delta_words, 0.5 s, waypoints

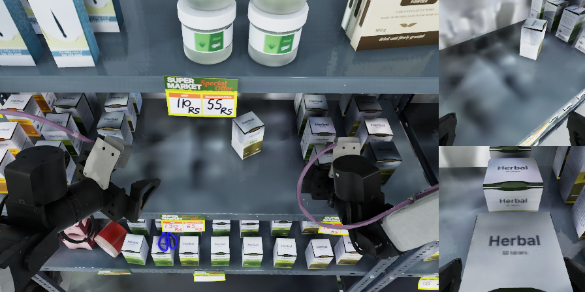R 238 597 434, 1 43 90, 100 1 -1, 78. L -152 500 348, 55 41 73, 81 -2 -59, 85. Camera 672, 0 77 63, 100 0 0

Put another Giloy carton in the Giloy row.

R right 5 up 5 near 40 tipnear 10 ccw 1 tipright 1 open 1 L right 80 down 20 away 60 tipnear 2 ccw 17 tipleft 2 open 1
